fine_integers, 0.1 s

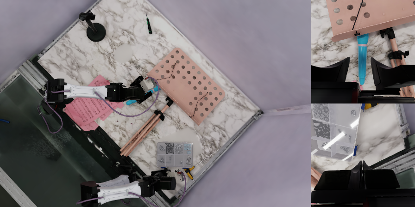R 142 -417 67, 34 -21 -92, -51 -86 1, 0. L 399 -38 94, 66 -21 -72, -27 -96 4, 61. Camera 326 -212 1408, 5 6 -100, 71 -71 -1
14177,-41658,6729,28584,-7834,5886,0,39862,-3755,9366,27671,-3584,11162,6116

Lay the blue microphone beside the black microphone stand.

14360,-41487,6823,28762,-7746,6073,0,38322,-2992,6886,28492,-4041,10228,6194
